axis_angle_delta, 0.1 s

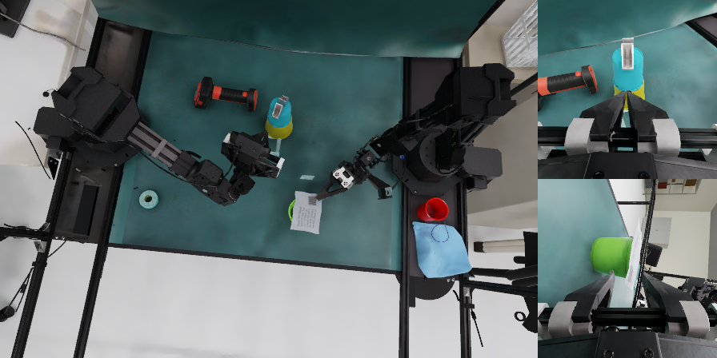R -144 -153 74, -69 67 -26, -18 19 97, 36. L -12 12 148, 87 -32 -39, -35 -94 -2, 0. Camera -312 -18 949, 23 1 -97, 9 -100 1

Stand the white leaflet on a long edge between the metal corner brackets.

right position: 0.0 0.4 0.2; rotation: 0.97 -0.16 -0.16 0.6; gripper: 3.5
left position: 0.0 0.0 0.0; rotation: 0.45 -0.58 0.68 0.1
